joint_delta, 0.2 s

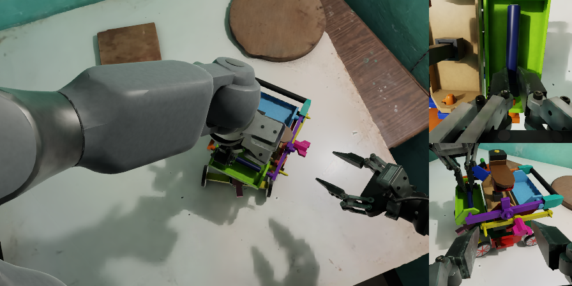R joints -2 7 -54 133 62 -10 -2, 401 -62 205, 51 73 -45, 85 -52 10, 60. L joints -69 -67 116 -105 -55 16 42, 432 117 139, 2 -9 -100, -92 38 -6, 12. Camera 183 140 922, 33 2 -94, 6 -100 0

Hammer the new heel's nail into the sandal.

L504500500496500503494488
